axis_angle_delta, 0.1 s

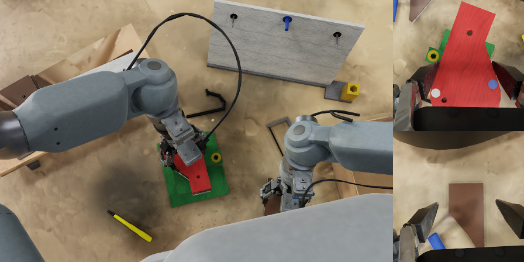R 117 -191 52, -40 13 -91, 30 95 0, 83. L 270 27 195, -37 -16 -91, -38 92 0, 76. Camera 112 45 1191, 22 -5 -97, -21 -98 0

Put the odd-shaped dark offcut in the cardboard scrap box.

right position: -0.1 0.1 -0.7; rotation: 0.03 0.02 -1.00 0.9; gripper: 8.4
left position: 0.1 0.9 0.7; rotation: 0.21 -0.15 0.97 1.4; gripper: 3.6
